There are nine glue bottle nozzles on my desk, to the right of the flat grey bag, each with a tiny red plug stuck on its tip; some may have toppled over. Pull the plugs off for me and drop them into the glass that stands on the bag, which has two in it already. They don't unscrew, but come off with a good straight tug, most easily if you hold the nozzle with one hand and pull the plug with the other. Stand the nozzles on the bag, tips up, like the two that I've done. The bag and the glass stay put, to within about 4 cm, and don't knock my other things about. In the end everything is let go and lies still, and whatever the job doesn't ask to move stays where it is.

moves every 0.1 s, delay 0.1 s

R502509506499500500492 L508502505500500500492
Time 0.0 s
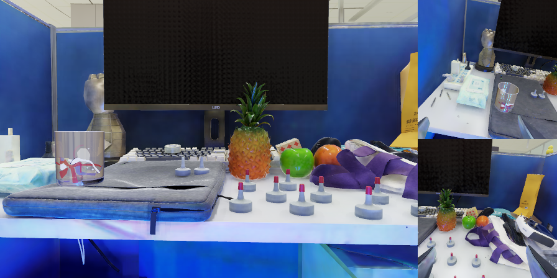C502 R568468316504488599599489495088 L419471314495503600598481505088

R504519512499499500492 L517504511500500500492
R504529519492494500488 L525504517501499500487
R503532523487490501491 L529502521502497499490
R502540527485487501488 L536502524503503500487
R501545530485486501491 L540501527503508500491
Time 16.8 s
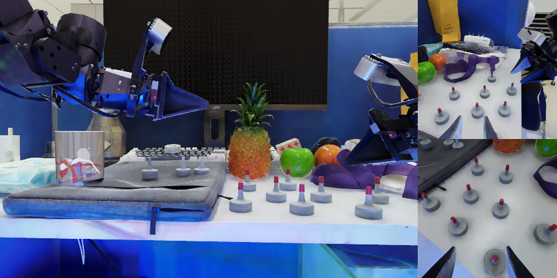C502 R551510345455552573586502552048 L499490360597512523523498403021

R510515497504499500500 L505498499501503497500
R501507501504498501500 L501498500
R499497502504498501500
R497493502503498500500
R497495501502498500500
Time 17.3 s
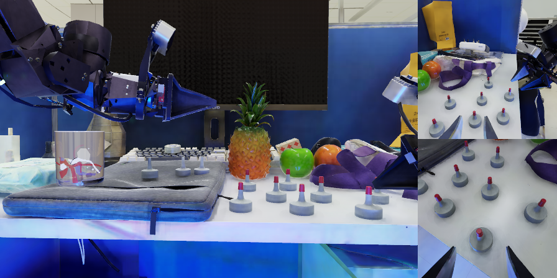C502 R556516343456551574586501551048 L501490360598508519519498402021

R497496501
R497496500
R498496500
R498496501
R498496501
R498496500
R497496500
R497496500
R498496501
R498496501
R494506505
R490517510
R490520512503498500500
R492517512504499501500
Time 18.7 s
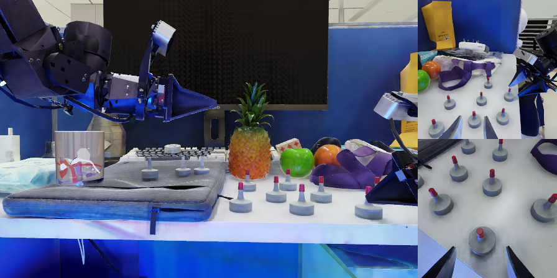C502 R554522345455553572586502552048 L501490360598508519519498402021

R494510510504499501500
R495505508504499500500
R497503503
R498503499
R499503498499499500460
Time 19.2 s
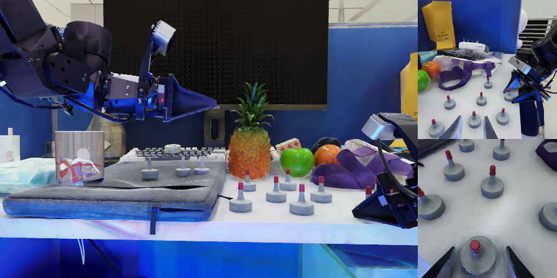C502 R552527349455549575585499552048 L501490360598508519519498402021

R499503498499500500460
R498503497499500500467
R499503497499500500469
R499492496499499500469
R498482495498499500469
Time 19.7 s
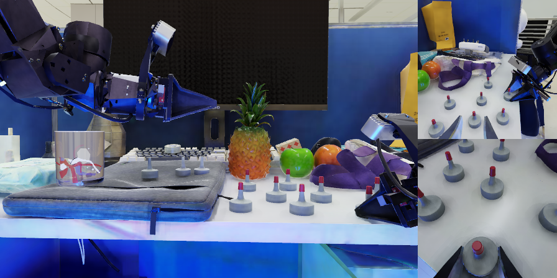C502 R552526349455549574586500552032 L501490360598508519519498402021

R491468497499494500490
R485461499499490499490
R470460502498484499490
R458463503497480499490
R449470506498478500490
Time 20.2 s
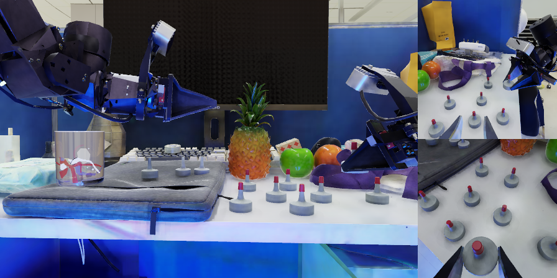C502 R543509351445552566577500564032 L501490360598508519519498402021

R445474509499478500490
R444481511499479501490
R444484511499479501490
R450488510500479502490
R455489508501478502490
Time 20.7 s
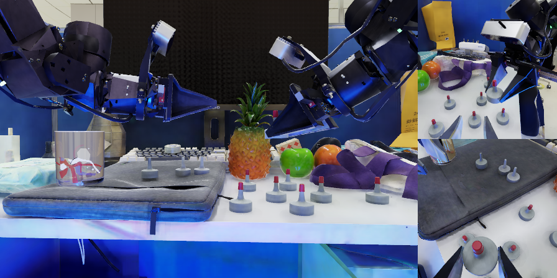C502 R518500359427552544552501585032 L501490360598508519519498402021

R464492505501478503490
R471493503501478503490
R482494498501485503490
R492495495501493502490
R496494495501496502490
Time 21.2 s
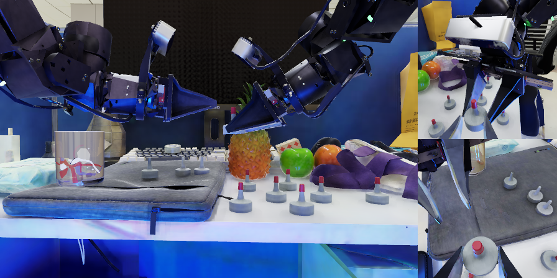C502 R507499363418551527532502595032 L501490360598508519519498402021

R497494497501497502490
R497493497501497502490
R496493497501497502490
R496494497501497503490
R497494497501497503490
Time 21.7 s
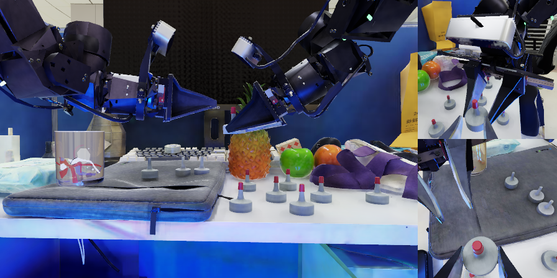C502 R507499363418552526531502595032 L501490360598508519519498402021

R497494497501498502490
R496494497501498502490
R497495498501498502490
R497495498502498502490
R497494498502498502490
R497494498501498502490
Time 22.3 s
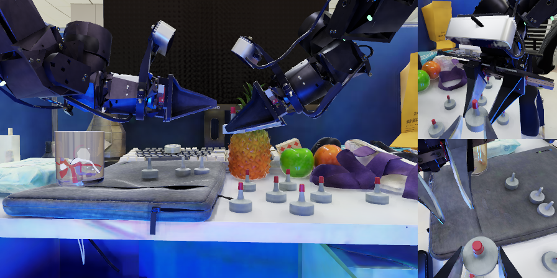C502 R507499363418551526531502595032 L501490360598508519519498402021

R498494498501498502490
R498494498501498502490
R497494497501498502490 L507501502
R497494497501498502490 L515503504
R497494497501498502490 L519504504
R497494497501498502490 L518503504
R497494498501498502490 L513501504
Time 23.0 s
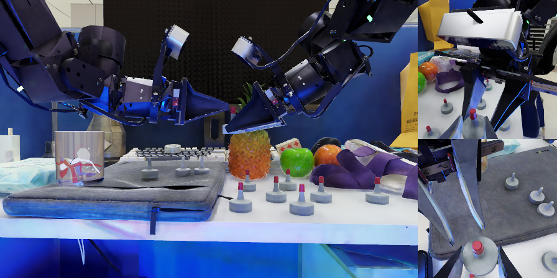C502 R507499363418551526531502595032 L507491361598508518518498402021

R498494498501498502490 L510501503
R498496499 L506501502
R498496499 L503500502
R499496499 L501500502500499500479
R499496499 L500500501500499500479
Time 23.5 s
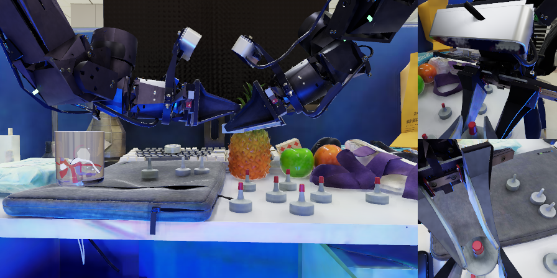C502 R507499362418550525530502595032 L510491362598507518518498402009

R498496499 L500501501499499501492
R498496499 L500501502500499501492
R499500499 L501496502499499501492
R499505499 L500492502
R498509498 L500488501
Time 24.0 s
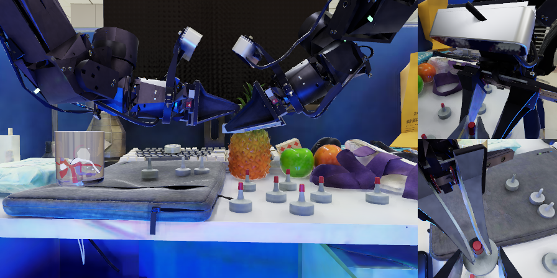C502 R507499363417550526530501595032 L510491362598509518518497402008

R499513498 L500482501
R500516498 L500478501503499499492
R501518498 L501474501505500498492
R502519497498501500490 L496472500506500497492
R502520497499501503490 L491470498506501496492
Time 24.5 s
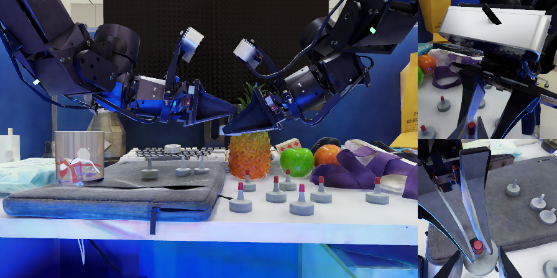C502 R506500363414545526528499596032 L509492362597513519520492402008

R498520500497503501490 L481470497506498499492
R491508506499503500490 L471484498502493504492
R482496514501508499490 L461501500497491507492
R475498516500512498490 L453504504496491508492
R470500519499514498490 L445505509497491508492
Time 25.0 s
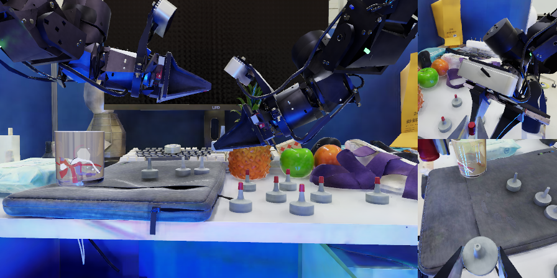C502 R500506365417546531536501593032 L494484363595516528529496404008

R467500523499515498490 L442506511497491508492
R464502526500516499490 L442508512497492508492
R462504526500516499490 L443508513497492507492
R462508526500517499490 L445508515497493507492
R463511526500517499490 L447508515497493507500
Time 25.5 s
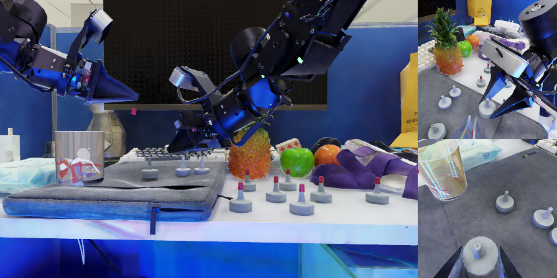C502 R482509375428550548556501583032 L465486371586529543545496411000

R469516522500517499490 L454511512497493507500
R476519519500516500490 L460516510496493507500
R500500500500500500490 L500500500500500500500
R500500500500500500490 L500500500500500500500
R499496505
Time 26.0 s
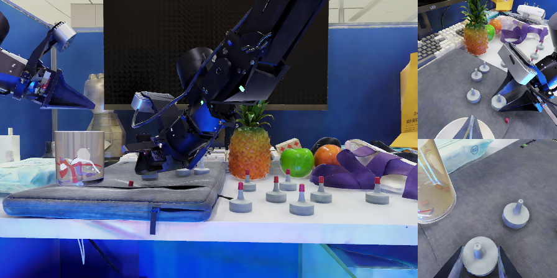C502 R473515378435552555565502576032 L453489375581535548552497414000

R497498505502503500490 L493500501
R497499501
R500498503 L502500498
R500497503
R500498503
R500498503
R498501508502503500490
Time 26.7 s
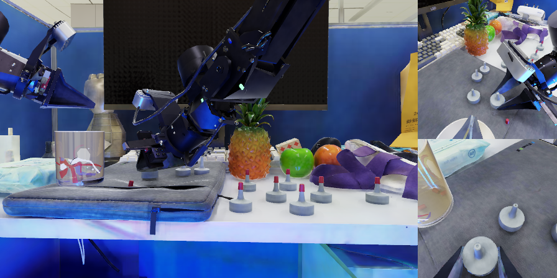C502 R472516379436552557567501574032 L451489376580535549553497415000

R496504513502505501490
R495509513502507501490
R495510511503507501490
R497507508503506501490
R498504506503504501490
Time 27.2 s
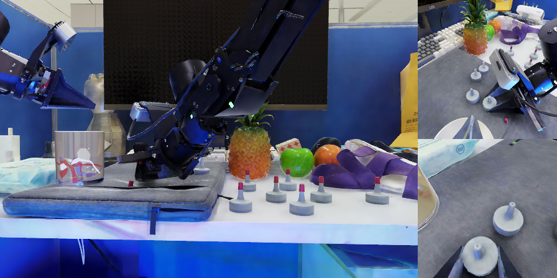C502 R471520383440551562572500569032 L451489376580535549553497415000

R500503504501503500490
R501503502
R502503501
R502502501
R501503501
R501503501
R502503501
R502502501
R502502501
R502502501
R502503501
R502502501
R502502501
R502502501500501499514
R502502501500501500513
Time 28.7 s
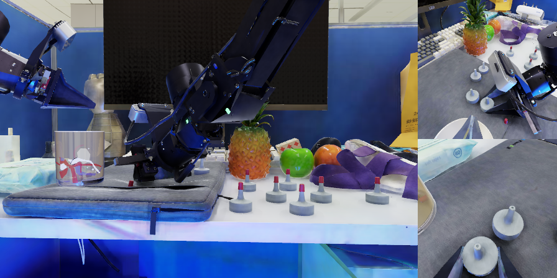C502 R470521383441549564573500568033 L451489375580535548553497415000

R502502501500501500510
R502503501
R507493496
R512483491
R524474484 L503501498493489503514
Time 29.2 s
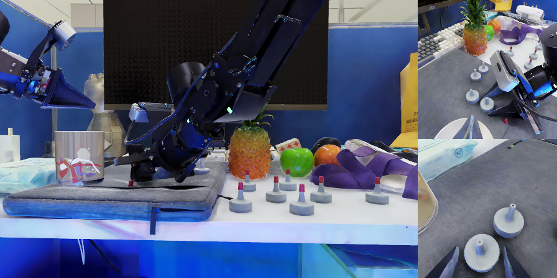C502 R472520381442551563573500568043 L451489375580535548553497415000

R532465481 L507501496487477507507
R544466478 L510502496484469508500
R551472474 L509506495483466508500
R555480473 L509512493484464507505
R555484473503499501500 L511513492486463506506
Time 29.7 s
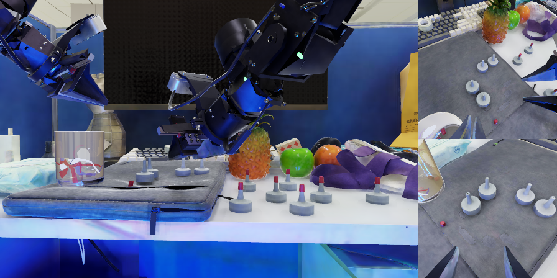C502 R494509368443552564575501566043 L459489371551556566583491444006

R556488473503499501505 L511516491489462506507
R556491472503499501505 L511519491491461506500
R556495473503499501500 L508522493493460505506
R555498474503498500500 L505526495495459505500
R548505478503498500500 L499527498498459506506
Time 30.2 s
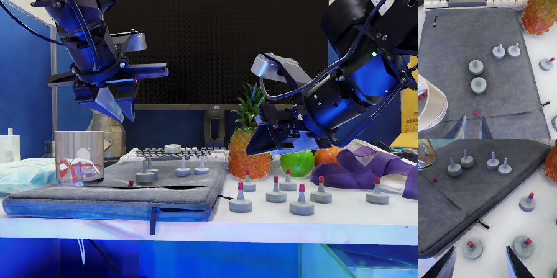C502 R523507353443551565575501566048 L468498366505569572600496497016

R541511481503498500500 L495525499500459506500
R524517491502498500500 L492522500501473505500
R510518500503498501500 L491519500502487503500
R501510502503498501500 L492514503502494502500
R499501501503499500500 L494513504502496502500
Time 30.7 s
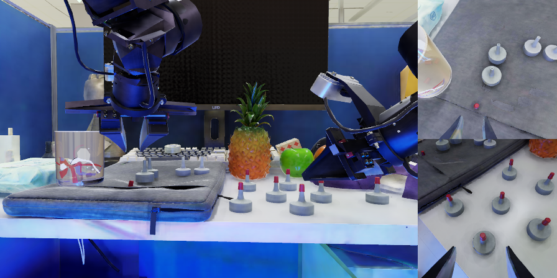C502 R535515348443551564575501566048 L470507365479570569596500529020

R499496502503499500500 L494508503502497503500
R500498501 L494503502502497503500
R499498501 L493500502502497503500
R499498501 L493501501501497503500
R499498501 L493501501501497502500
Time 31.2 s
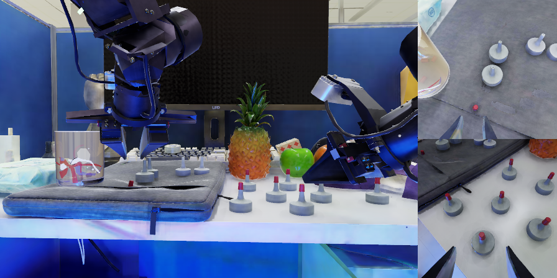C502 R535515349442550565575500566048 L470510366478569569595500530020

L493501501501497502500
L494501501501497503500
L494501501501498503500
L494501501501498503500
L494501501501497503500
L494501501501497502500
L494501501501498503500
L494501501501498503500
L492510507501497503500
L491520513502497503500
L491527512501498503500
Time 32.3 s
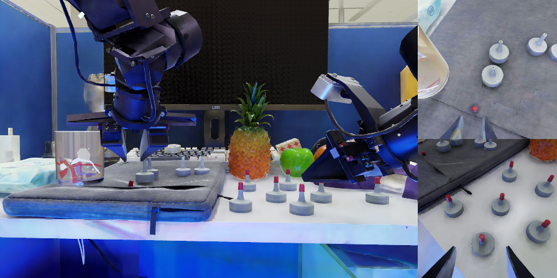C502 R535515349442549565575500567048 L469513368477569569595500531020

L493526508
L495521505
L496516503
L496509502
L496505501
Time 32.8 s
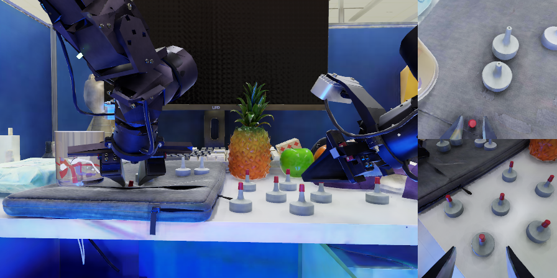C502 R535515349442549565575500567048 L468521370477568569595500531020

L495506500500498502480
L495505500500498502480
L494506499500499502491
L494506499500499502491
L495498498499499502491
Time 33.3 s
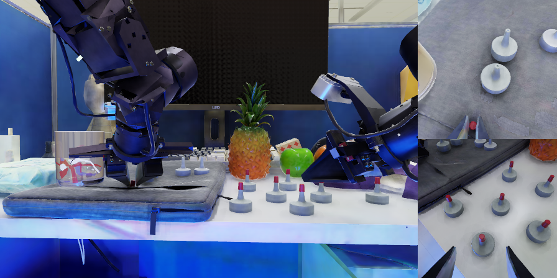C502 R535515349442549565575500567048 L468521370478568570595499531009

L495489498499499502491
L495478497499498503491
L495469499501498502491
L494462499501506501491
L493459499500514500492
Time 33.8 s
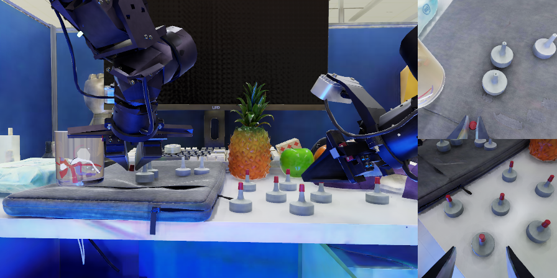C502 R535515349442549565575500567048 L468513370479569569596500529009

L492458501501524500491
L491460501502531500492
L486465506504534499492
L480469509506535499492
L472486512508535499492
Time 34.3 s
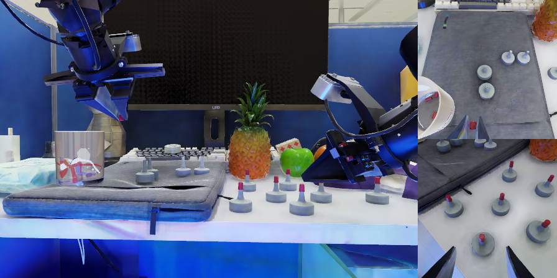C502 R535515349442549565575500567048 L462492371519567572598493481009

L469498512510536498492
L472506511513535497492
L477507509515535496492
L485507506517534495492
L489505504518534494492
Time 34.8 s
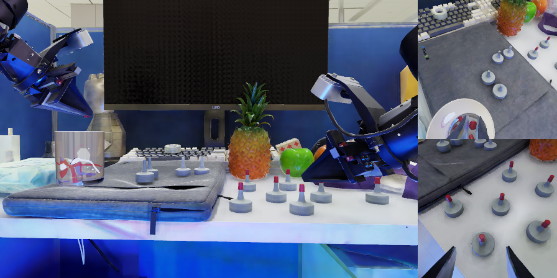C502 R535515349442549565575500567048 L447494376561551560573492432009

L495500503513521497492
L500499500507509499492
L503499500502503500492
hold
hold
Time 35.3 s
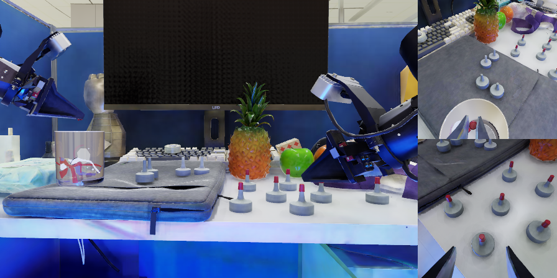C502 R535515349442549565575500567048 L446493377573542554560498420009

L500502501
L500502501
L500502501
L500502501
hold
L500502500
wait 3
R497512503 L500502500500500500514
R494524507 L500501500500500500514
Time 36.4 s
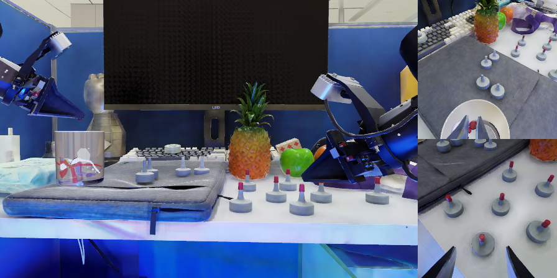C502 R534516349442549565574500567048 L446494377573542553559498420011

R493528508499500500500 L500501500500500500510
R494523510
R496516508 L499493497
R498512505 L499485493
R500507503 L510479488
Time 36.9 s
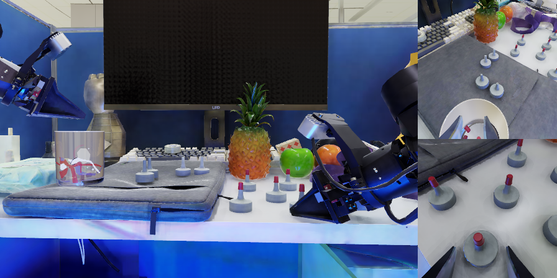C502 R531527352441549564574500568048 L446493376574542553559497420021

R502506500 L521478485
R502506499498501499460 L535488483501504497500
R502507498497501499460 L541496483502507495500
R503507498497502499467 L545500485503509493500
R503507498497502499469 L547499486504510492500
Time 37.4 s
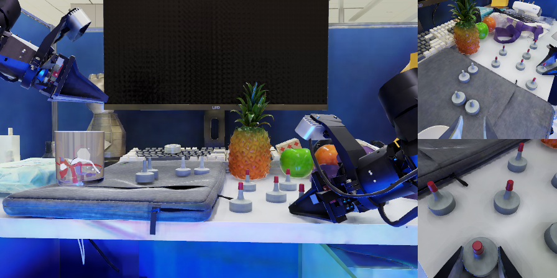C502 R531527353440547565573500568032 L462488367581537546551497414021

R504494497497502499469 L548500488505509491500
R504482495497501499469 L548503488504509491500
R498465497498493498490 L548503490504509491500
R491456499498486498490 L547501492504510491500
R476454503497481498490 L543501495504510491500
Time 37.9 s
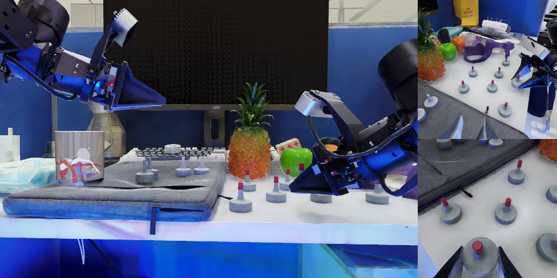C502 R530516354438548561570499572032 L484489361591524534536496407021

R464459505496479499490 L539500498504509491500
R457471508496479499490 L531497501505509491500
R457481509497479499490 L525497503505509491500
R465493507497480499490 L512496503504505494500
R472495505498480501490 L503497502502501497500
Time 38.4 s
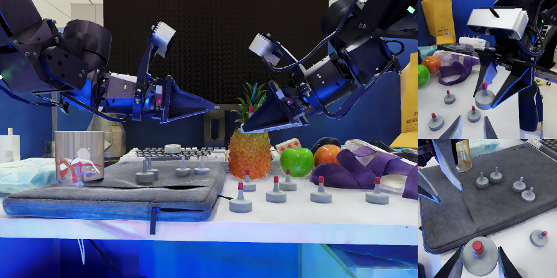C502 R510498362420549535540499592032 L501491360598510518519498402021

R484499500498487501490 L500496502
R495501496498494500490 L500498502
R499500496 L500499502
R500499497 L500499502
R500499497 L500498502
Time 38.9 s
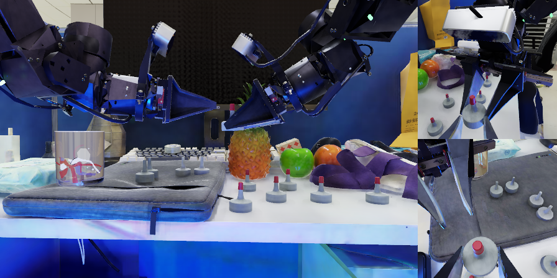C502 R507498363417550526530500595032 L501490360598509518518498402021

R499499497 L500499502
R499499497 L499499502
R500499498 L499499502
R500499498 L500499502
R499499498 L500499502
R499499497 L499499502
R499499498 L499499502
R500500498 L499500502
R500499498 L507500505
R500499498 L514500508
R499499497 L518501508
R499499497 L517502507
R500499498 L512502506
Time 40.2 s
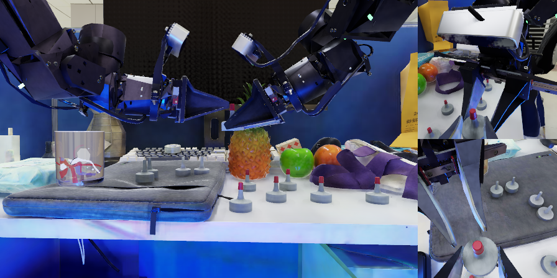C502 R507498363417550526530500595032 L507490362598508517517499402021

R500499498 L509502505
R499499497 L504501505
R499499497 L501501504
R499499498 L499501503499498500478
R499499498 L499501503499498500478
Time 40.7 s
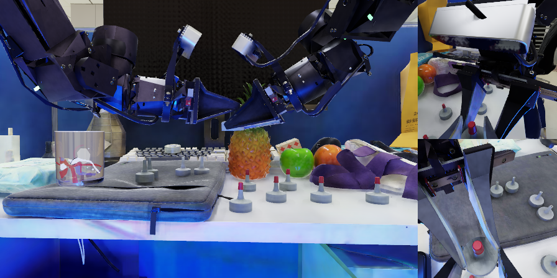C502 R507498363417550526530500595032 L510491362598508517518499402008

R500499498 L500501503500498500492
R500499498 L500501503500498500493
R499499498 L500501503500498500493
R499499498 L500501503500498500493
R500499498 L500501503
